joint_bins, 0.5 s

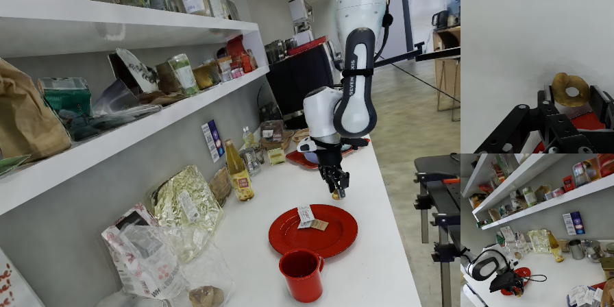R joints -20 23 7 -145 -16 167 -37, 440 -77 49, 0 0 -100, -62 78 0, 41. Camera 332 716 525, 47 -83 -29, -87 -38 -31

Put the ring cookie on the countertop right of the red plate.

131 135 124 130 124 133 131 124
